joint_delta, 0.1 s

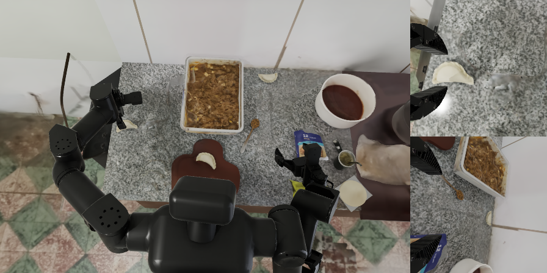R joints 22 -11 -31 -153 1 73 46, 373 -336 204, 78 21 -59, 25 -97 -3, 105. L joints -75 50 -93 -70 9 35 -63, 519 403 58, 0 1 -100, -96 -27 0, 62. Camera -40 -5 1356, 36 1 -93, 4 -100 1

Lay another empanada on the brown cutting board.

L501498500505501496499501
